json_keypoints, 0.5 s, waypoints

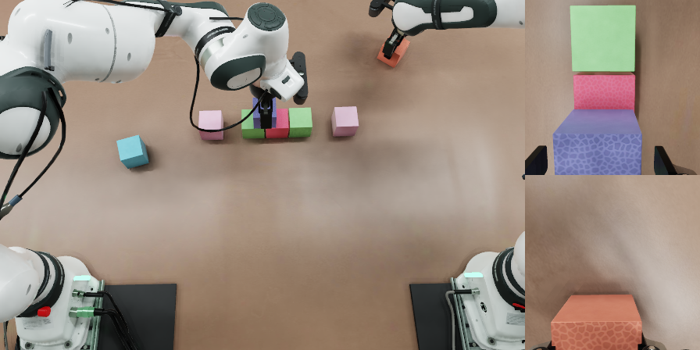R 668 -361 33, 0 0 -100, 79 -61 0, 57. L 427 22 97, 0 1 -100, -100 -1 0, 89. Camera -98 24 1029, 35 1 -94, -1 -100 -1
{"right": {"points": [668.6, -360.5, 152.5, 637.7, -337.3, 32.5, 698.9, -384.3, 32.5]}, "left": {"points": [427.4, 21.6, 217.1, 373.1, 21.7, 97.1, 481.7, 23.1, 97.1]}}

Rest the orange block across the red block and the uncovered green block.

{"right": {"points": [666.7, -361.5, 167.7, 651.9, -350.7, 47.7, 681.1, -372.9, 47.7]}, "left": {"points": [427.2, 22.3, 228.4, 372.6, 22.9, 108.5, 481.3, 23.7, 108.2]}}
